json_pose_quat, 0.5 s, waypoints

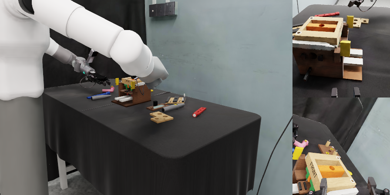R 510 -47 176, 48 88 -6, 78 -39 49, 64. L 465 208 84, 19 -93 -33, -98 -20 3, 27. Camera -209 -975 360, 61 75 -26, 77 -63 -1
{"right": {"position": [0.510, -0.047, 0.176], "rotation": [0.188, -0.512, -0.519, -0.658], "gripper": 0.064}, "left": {"position": [0.465, 0.208, 0.084], "rotation": [0.374, 0.637, -0.508, 0.443], "gripper": 0.027}}

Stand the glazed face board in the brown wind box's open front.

{"right": {"position": [0.490, -0.080, 0.150], "rotation": [0.169, -0.698, -0.293, -0.631]}}
